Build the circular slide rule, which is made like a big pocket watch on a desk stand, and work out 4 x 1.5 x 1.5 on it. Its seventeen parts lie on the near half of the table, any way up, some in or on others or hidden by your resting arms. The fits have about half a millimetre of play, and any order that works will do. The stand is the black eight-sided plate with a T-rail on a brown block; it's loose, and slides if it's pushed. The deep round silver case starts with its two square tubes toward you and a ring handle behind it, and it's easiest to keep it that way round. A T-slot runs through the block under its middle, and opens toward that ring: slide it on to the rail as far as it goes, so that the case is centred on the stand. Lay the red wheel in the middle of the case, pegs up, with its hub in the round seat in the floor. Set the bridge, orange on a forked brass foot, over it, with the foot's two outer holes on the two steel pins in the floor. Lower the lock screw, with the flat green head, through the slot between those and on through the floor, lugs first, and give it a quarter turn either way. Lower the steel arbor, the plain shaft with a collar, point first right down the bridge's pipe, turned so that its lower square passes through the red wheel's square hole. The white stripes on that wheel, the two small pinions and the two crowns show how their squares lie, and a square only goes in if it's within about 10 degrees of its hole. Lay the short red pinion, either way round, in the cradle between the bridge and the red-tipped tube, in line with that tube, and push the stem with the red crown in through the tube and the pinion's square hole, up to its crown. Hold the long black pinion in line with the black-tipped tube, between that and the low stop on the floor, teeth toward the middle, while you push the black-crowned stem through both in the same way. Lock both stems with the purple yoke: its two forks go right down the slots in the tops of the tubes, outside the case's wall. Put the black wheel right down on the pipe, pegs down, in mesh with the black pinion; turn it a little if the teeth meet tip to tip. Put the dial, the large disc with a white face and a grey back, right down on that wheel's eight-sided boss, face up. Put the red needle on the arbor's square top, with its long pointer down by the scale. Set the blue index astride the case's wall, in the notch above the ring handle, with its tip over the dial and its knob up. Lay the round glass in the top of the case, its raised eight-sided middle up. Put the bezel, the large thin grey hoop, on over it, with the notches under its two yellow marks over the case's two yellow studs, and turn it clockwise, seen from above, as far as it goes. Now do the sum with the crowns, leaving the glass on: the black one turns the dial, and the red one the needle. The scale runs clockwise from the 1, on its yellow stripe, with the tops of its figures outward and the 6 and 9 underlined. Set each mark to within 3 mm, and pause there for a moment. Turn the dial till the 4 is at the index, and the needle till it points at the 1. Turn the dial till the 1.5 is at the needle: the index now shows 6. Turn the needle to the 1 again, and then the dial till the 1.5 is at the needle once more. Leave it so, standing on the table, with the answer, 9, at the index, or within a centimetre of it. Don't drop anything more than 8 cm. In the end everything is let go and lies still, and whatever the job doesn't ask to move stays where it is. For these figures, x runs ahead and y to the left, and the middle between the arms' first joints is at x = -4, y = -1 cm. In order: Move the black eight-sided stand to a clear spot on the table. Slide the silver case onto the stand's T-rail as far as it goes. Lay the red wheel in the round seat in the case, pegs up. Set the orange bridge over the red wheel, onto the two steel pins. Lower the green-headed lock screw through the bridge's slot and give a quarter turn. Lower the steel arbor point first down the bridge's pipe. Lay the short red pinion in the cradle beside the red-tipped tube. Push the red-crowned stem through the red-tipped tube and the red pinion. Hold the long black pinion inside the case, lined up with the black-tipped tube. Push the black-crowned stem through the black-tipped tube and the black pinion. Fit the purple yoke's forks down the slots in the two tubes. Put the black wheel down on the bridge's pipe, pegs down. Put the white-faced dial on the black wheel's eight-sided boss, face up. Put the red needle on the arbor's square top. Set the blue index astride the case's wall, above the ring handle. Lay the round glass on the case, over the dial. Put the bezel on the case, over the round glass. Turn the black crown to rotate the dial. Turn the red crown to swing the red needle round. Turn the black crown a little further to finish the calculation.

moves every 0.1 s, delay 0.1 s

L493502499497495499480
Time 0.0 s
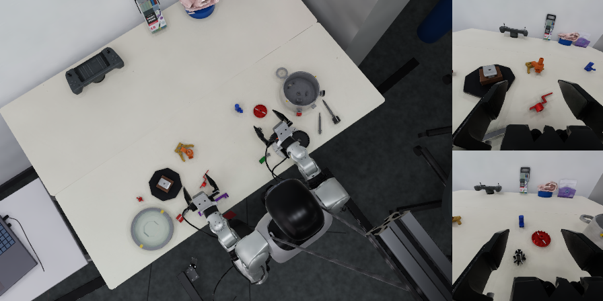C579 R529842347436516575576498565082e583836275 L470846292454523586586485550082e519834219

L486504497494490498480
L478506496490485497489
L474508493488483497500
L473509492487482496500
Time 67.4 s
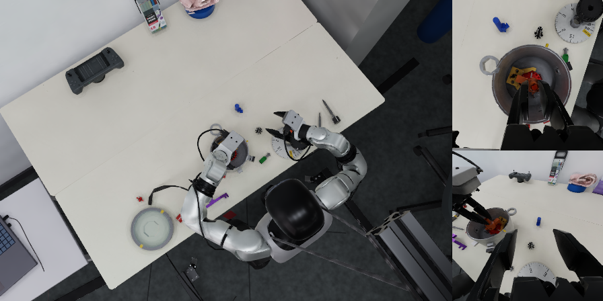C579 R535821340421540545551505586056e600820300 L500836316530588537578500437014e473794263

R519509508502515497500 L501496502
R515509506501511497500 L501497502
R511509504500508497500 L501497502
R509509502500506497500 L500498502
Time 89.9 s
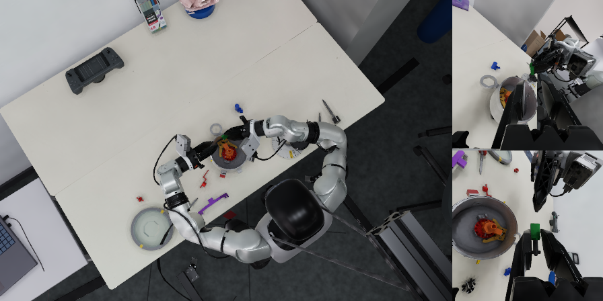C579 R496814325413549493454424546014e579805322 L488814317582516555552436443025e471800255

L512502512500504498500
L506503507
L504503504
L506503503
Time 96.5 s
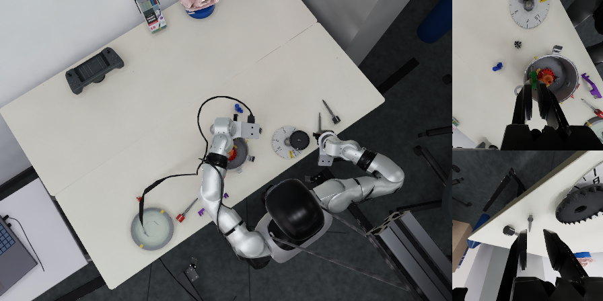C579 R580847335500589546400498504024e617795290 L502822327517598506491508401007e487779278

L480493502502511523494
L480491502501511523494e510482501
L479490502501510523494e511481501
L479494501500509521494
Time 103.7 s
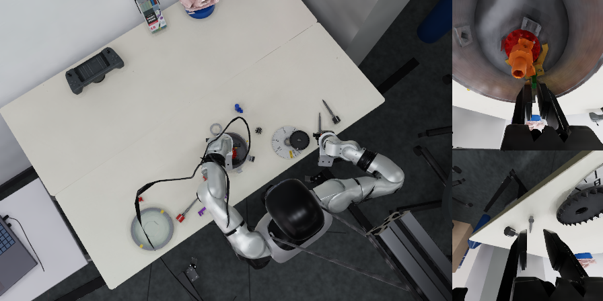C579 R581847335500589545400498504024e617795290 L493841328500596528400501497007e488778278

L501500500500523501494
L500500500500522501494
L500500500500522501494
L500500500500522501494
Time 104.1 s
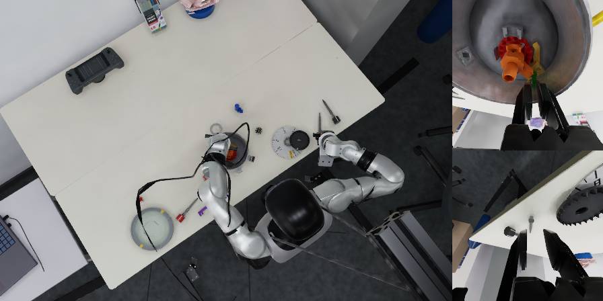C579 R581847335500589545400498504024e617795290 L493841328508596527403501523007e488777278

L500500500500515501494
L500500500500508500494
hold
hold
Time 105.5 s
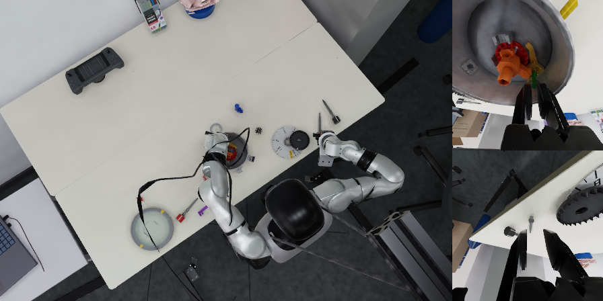C579 R581847335500589545400498504024e617795290 L493841328511596526407501536009e489777278

hold
L498500500500499501492
L498500500500499501491
L499500500500499500494
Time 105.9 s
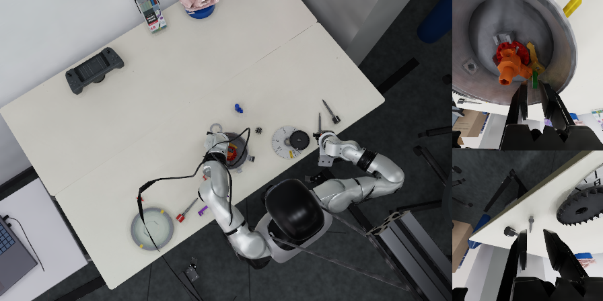C579 R581847335500589545400498504024e617795290 L494842328511596526407501537011e489777278

hold
hold
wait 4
L499494498
L499487496
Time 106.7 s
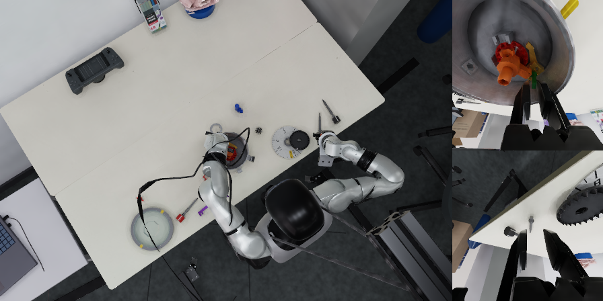C579 R581847335500589545400498504024e617795290 L493841328511596526407501536010e488776278

L498477493500498499500
L498472492501495498500
L498473492502489496500
L499477493502484494500
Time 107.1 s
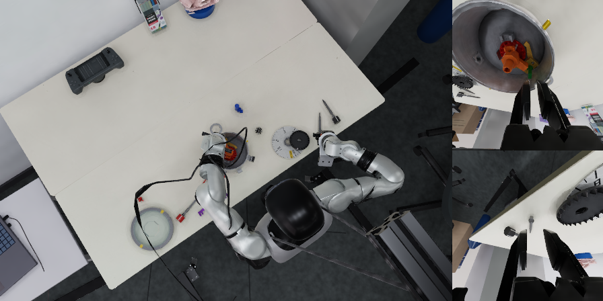C579 R581847335500589545400498504024e617795290 L490832326510595529404502528010e486771274

L500479494503481492500
L501479495503480492500
L501479496504481492500
L501479496505481492500
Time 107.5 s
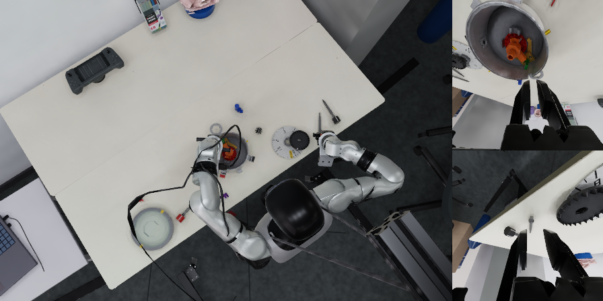C579 R581847335500589545400498504024e617795290 L488824324509593536400508503010e482767268

L500479497508482491500
L502479498510483490500
L502480498511483490500
L502479499511484491500
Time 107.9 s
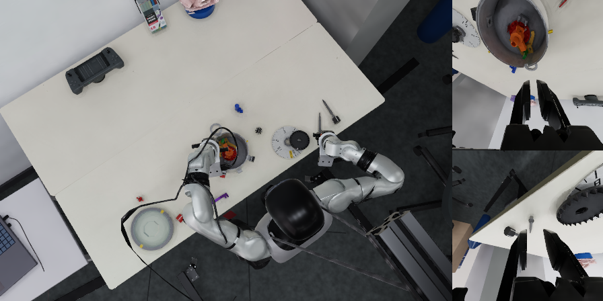C579 R581847335500589545400498504024e617795290 L484817322507588548404519481010e478765259

L500480500512484491500
L501480500513485492500
L499480500515485492500
L501481500516486493500e490508475
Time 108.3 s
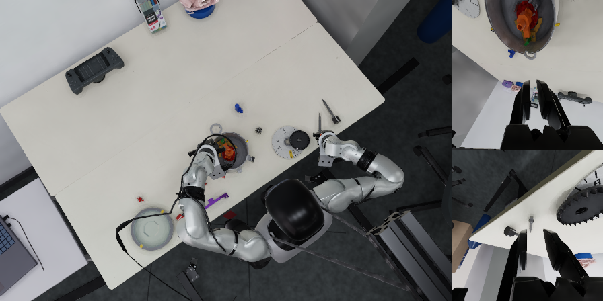C579 R581847335500589545400498504024e617795290 L481811321503579561412531464010e474765250

L500482501517487493500e491510477
L500481501517488493500
L499481501518489493500
L498483501518489493500
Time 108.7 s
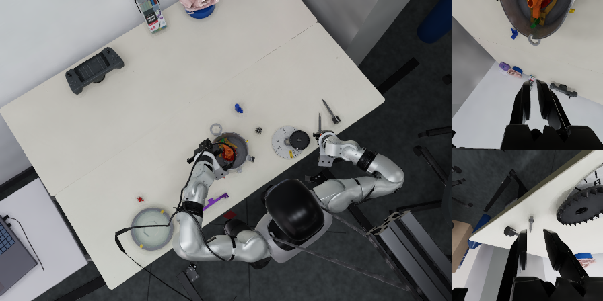C579 R581847335500589545400498504024e617795290 L478805320496565576423546457010e472767241

L498484501519489493500
L498484501520490493500
L497485501520491493500
L496485501520491493500
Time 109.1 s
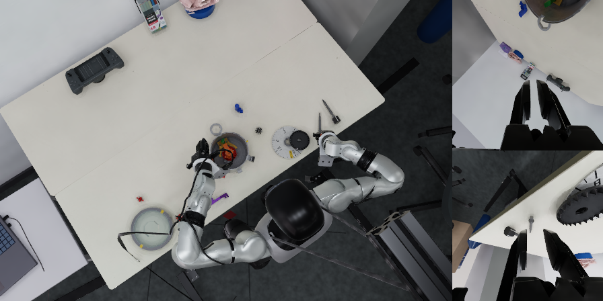C579 R581847335500589545400498504024e617795290 L476802319490551585433560456010e471770236

L496486500521491492500
L495486500521491492500
L495487499520491491500
L495488499520491490500
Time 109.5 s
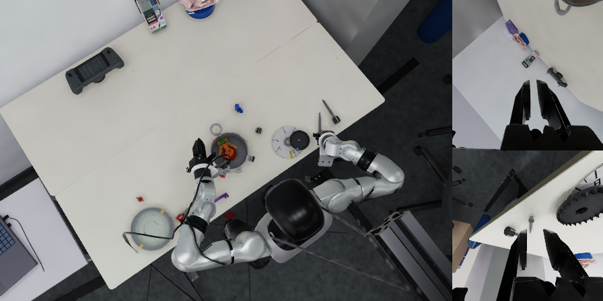C579 R581847335500589545400498504024e617795290 L472799318481530593447577464010e469774235

L495490498520492488500
L494492497519492488500
L494493497519491487500
L495494497518492486500
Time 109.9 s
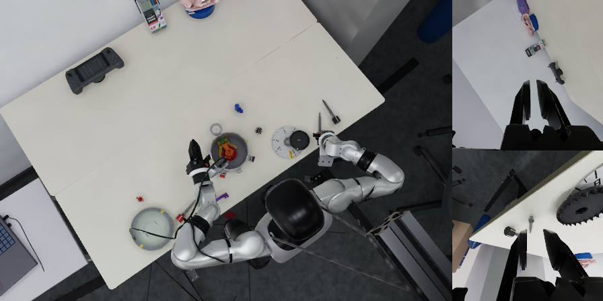C579 R581847335500589545400498504024e617795290 L468799316472514595464590476010e468778237

L495495496516491485500
L494495495515491484500
L496498495514492483500e497525503
L495499494514492482500e498526500
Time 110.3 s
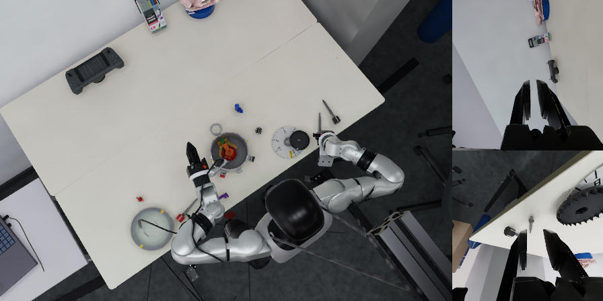C579 R581847335500589545400498504024e617795290 L465802314463508593482597485010e467784239

L496497494514492482500
L496493494514492482500
L496498492512492481500
L496499491511492481500
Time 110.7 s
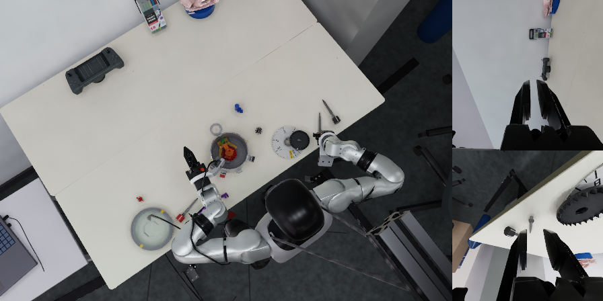C579 R581847335500589545400498504024e617795290 L462806311452507588509600497010e467794239

L497500491510492481500
L497501491510493481500
L496502489509493480500
L497502488509493480500
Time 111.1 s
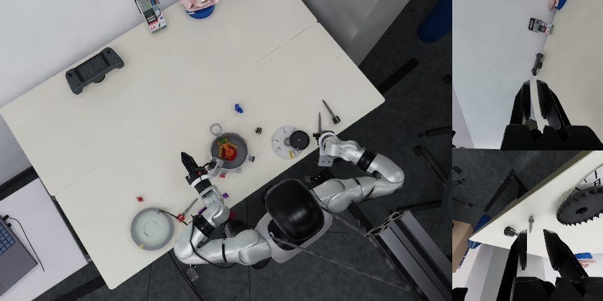C579 R581847335500589545400498504024e617795290 L461810308446513583531595505010e468801237

L498501488509493480500
L498503488508493480500
L497503487508493481500e505511489
L497504486508494481500e505507486
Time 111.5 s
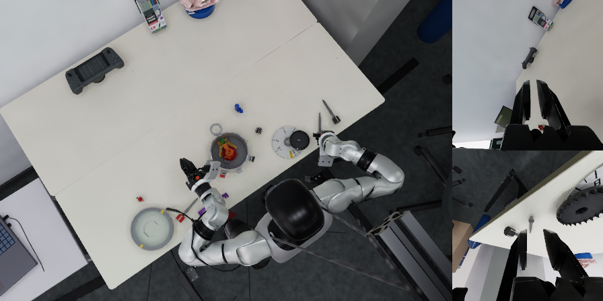C579 R581847335500589545400498504024e617795290 L461815303443523579555582517010e471809234

L498507485507495479500
L499507486508495478500
L499505486509496479500
L499505485509496480500e507503477
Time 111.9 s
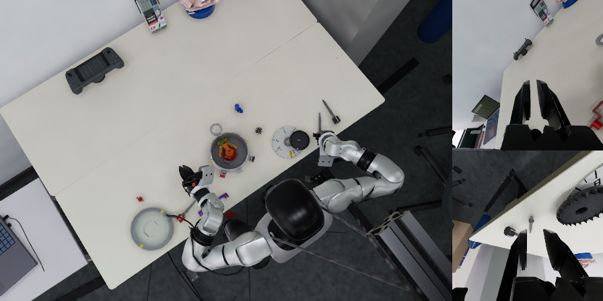C579 R581847335500589545400498504024e617795290 L460820298445533576574563526010e474812228

L500505485509497480500e508500475
L501504486509497479500
L501504486510497479500
L501504486510497480500
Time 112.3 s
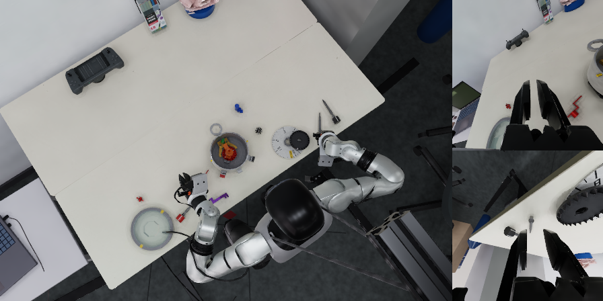C579 R581847335500589545400498504024e617795290 L461824292451542577586539534010e477814221

L501500491508498488500
L501498492508499491500
L502500492507499491500e510498483
L501502490506498490500e511498483
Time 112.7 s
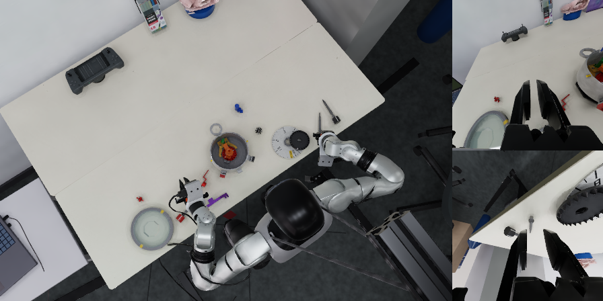C579 R581847335500589545400498504024e617795290 L461826289456543578590521539010e481815215

L501498494505499493500
L502499494505500493500
L502501493505500493500
L502502492505499493500
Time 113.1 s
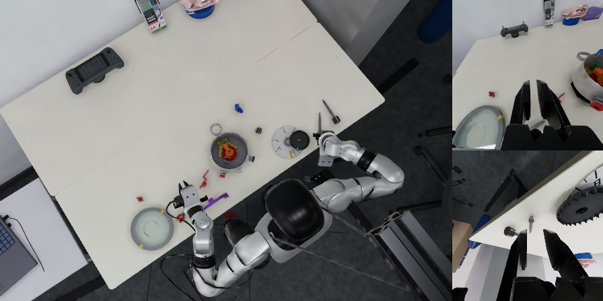C579 R581847335500589545400498504024e617795290 L461827287459544580590509542010e484815211

L501501493505499493500
L501500495503500496500
L502499497
L503498498
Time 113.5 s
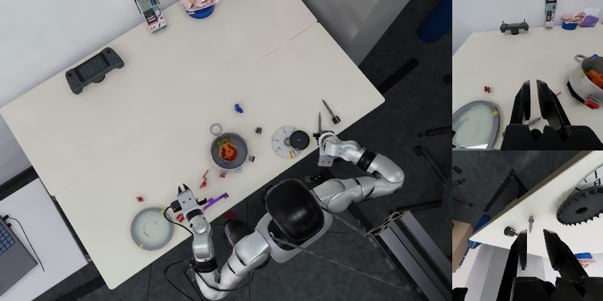C579 R581847335500589545400498504024e617795290 L461828285461543581590502543010e487816209

L503499498
L503499498
L503499499
L502499500
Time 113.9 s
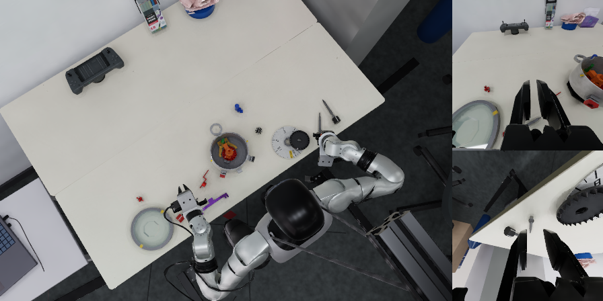C579 R581847335500589545400498504024e617795290 L461828285461543581590502543010e487816209

hold
hold
hold
hold
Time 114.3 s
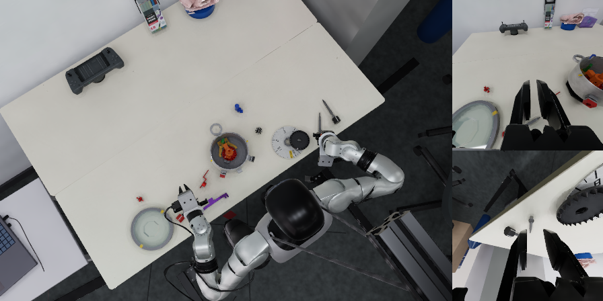C579 R581847335500589545400498504024e617796290 L461828285461543582591502542010e487816209

hold
R501508503
R503514506
R504518507
R504513504
R503512503
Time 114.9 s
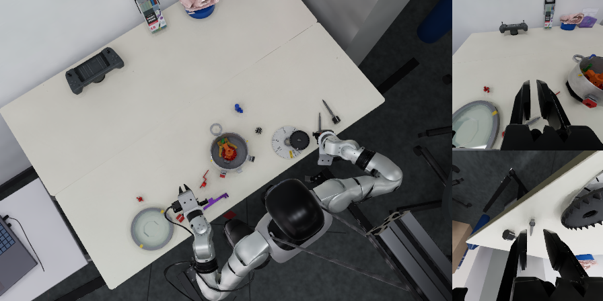C579 R581851337500589545400498504024e617797291 L461828285461543582591502542010e487816209

R502510503
R501510504
R502509503
R502508503
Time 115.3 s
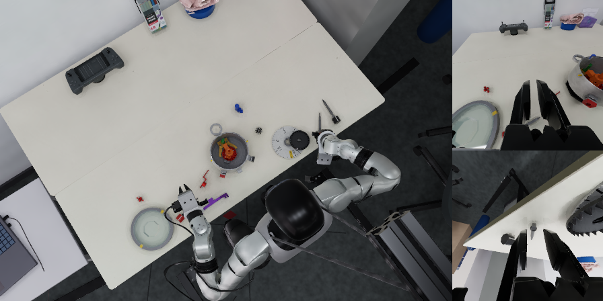C579 R581854338500589545400498504024e616798292 L461828285461543582591502542010e487816209

R502508503
R501508503
R501505502500501500476
R501503501500501500476
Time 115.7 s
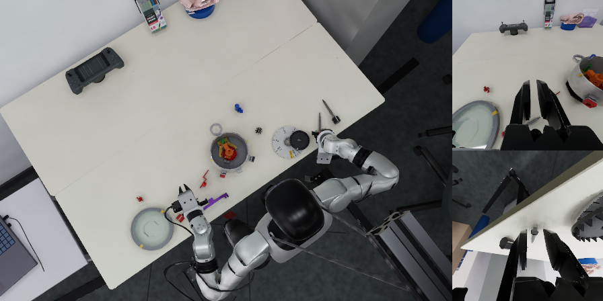C579 R582857339500589545400498504011e616800293 L461828285461543582591502542010e487816209

R500501501500500500489
R500500501500500500493
R500501500500500500493
R500501500499500499493
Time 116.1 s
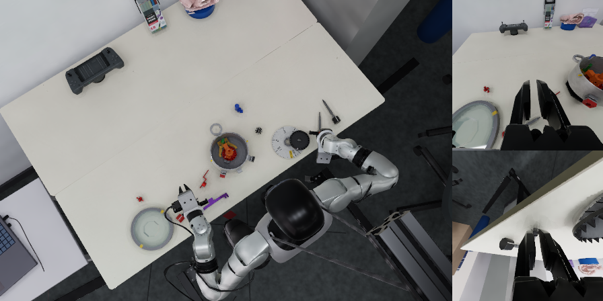C579 R582857339500589545400498505008e615800293 L461828285461543582591502542010e487816209

R500500500
hold
hold
hold
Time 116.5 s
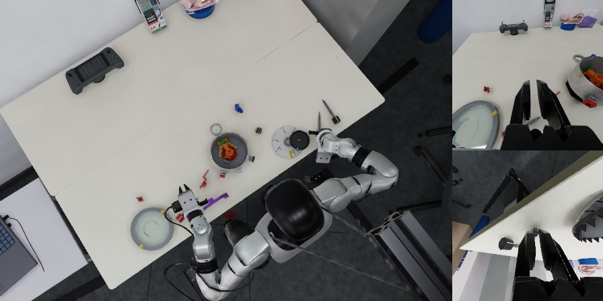C579 R581857340500589545400498504008e615800293 L461828285461543582591502542010e487816209

R501493499 L495503498499497498523
R500485499 L489506497498494496523
R491476501499503506493 L480512494495488494513
R481470505498506512493 L474517492493485492500
